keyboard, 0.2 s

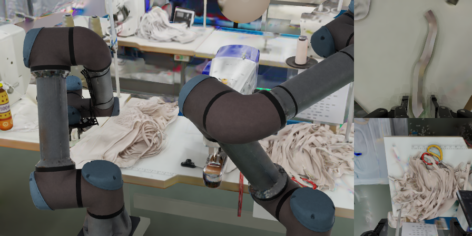R 525 516 1283, 14 88 46, -96 1 27, 88. L -447 926 1680, -13 94 31, 91 0 41, 33. Camera 945, 0 45 90, 100 0 0

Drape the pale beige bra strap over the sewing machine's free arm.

L> f1 x1
